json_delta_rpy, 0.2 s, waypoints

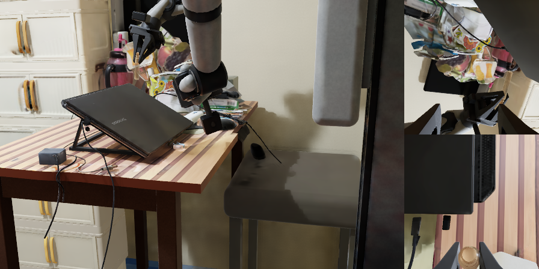R 541 -248 197, 18 55 -82, 98 -1 21, 13. L 319 -40 136, 37 -89 -28, 85 45 -29, 39. Camera 31 1043 307, 23 -94 -24, -97 -24 -1

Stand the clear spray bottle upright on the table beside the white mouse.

{"right": {"position": {"x": 46.8, "y": -22.5, "z": -10.9}, "rotation": {"roll": 4.1, "pitch": -5.4, "yaw": -11.2}, "grip": 0.00}, "left": {"position": {"x": 2.7, "y": 2.0, "z": 1.1}, "rotation": {"roll": -0.2, "pitch": 0.2, "yaw": 0.3}, "grip": 0.44}}
